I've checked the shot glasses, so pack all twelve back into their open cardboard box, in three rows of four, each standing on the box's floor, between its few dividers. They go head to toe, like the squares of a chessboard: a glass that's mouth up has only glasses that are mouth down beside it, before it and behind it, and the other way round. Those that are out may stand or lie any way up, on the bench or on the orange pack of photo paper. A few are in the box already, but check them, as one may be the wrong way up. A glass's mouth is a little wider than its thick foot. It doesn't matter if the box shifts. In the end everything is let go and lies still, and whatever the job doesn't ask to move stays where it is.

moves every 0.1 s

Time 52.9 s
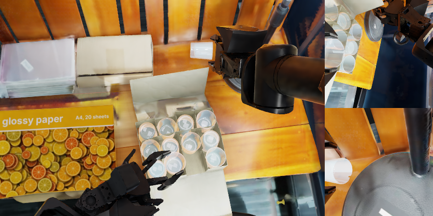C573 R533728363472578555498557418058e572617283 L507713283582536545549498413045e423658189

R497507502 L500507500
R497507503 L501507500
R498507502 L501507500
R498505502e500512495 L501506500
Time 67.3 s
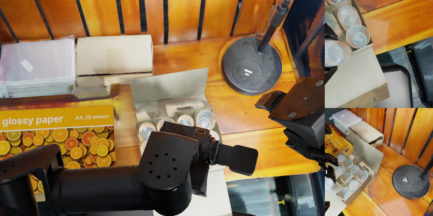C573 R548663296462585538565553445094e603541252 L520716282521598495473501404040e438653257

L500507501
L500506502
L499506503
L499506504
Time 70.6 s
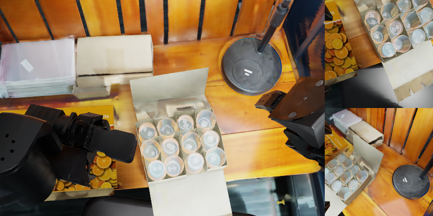C573 R548663296462585538565553445094e603541252 L464700286522597495474501403094e389632240

L475492501
L489496500
L495499500
hold
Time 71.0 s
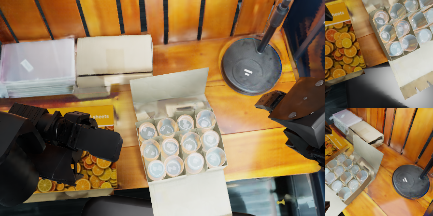C573 R548663296462585538565553445094e603541252 L459699287522597495474501403094e385628237

hold
hold
hold
hold
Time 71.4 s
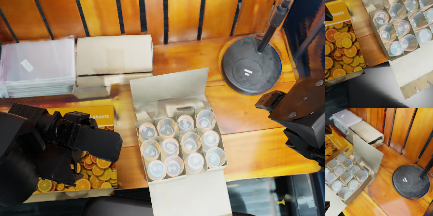C573 R548663296462585538565553445094e603541252 L459699287522597495474501403094e385628237

hold
hold
hold
hold
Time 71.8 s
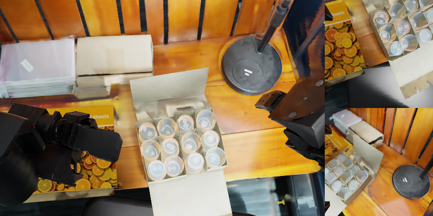C573 R548663296462585538565553445094e603541252 L459698287522597495474501403094e385628237

hold
hold
hold
hold
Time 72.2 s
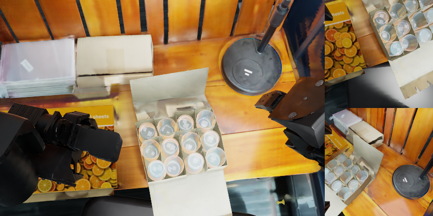C573 R548663296462585538565553445094e603541252 L459698287522597495474501403094e385628237

done
